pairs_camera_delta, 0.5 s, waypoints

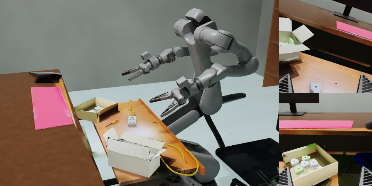R -86 -108 2105, -87 45 -22, -38 -31 87, 119. L 89 78 1669, -87 48 -13, -41 -56 72, 116. Camera 818, 0 -94 -34

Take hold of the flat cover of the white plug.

R: position x=+19 y=+36 z=-61 rotation rx=+1.0 ry=-7.6 rz=-2.9 | L: position x=-32 y=+32 z=+6 rotation rx=-10.0 ry=+23.4 rz=-3.3 grip=-17
